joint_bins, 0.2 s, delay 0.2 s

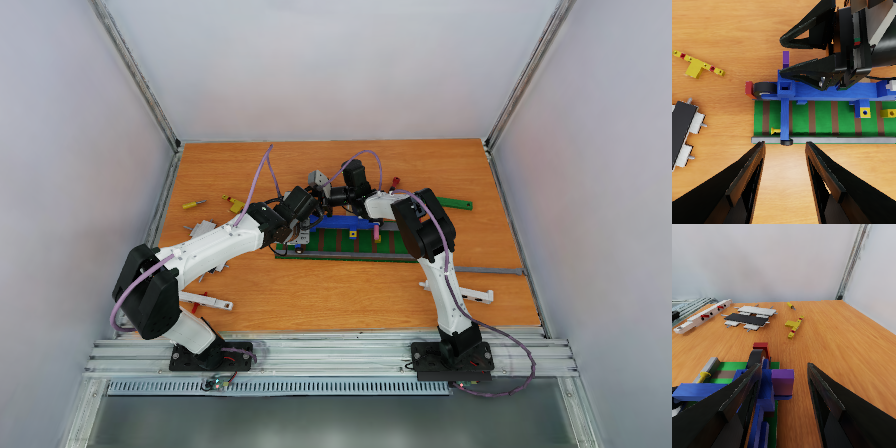R joints 29 135 87 23 -56 -22, 430 91 89, 4 97 -24, 100 -4 0, 47. L joints -43 87 65 -43 -19 -36, 298 103 140, 50 -4 -86, -5 -100 1, 42. Camera -173 -9 944, 52 0 -85, 0 -100 0

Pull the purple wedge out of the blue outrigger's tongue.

128 128 128 128 128 128 28 128 128 128 128 128 128 117
